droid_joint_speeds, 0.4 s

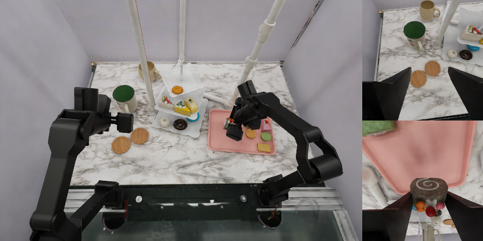R joints 16 90 63 -49 -13 128, 300 -179 98, 17 29 -94, -93 36 -6, 45. L joints -6 55 68 -65 0 0, 239 280 256, 60 -6 -79, -11 -99 0, 62. Camera -106 44 850, 49 -1 -87, -1 -100 0

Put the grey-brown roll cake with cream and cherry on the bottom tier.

[0.65, 0.03, -0.08, 0.47, 0.07, 0.96, 0.53, 0.00, 0.00, 0.00, 0.00, 0.00, 0.00, 0.28]
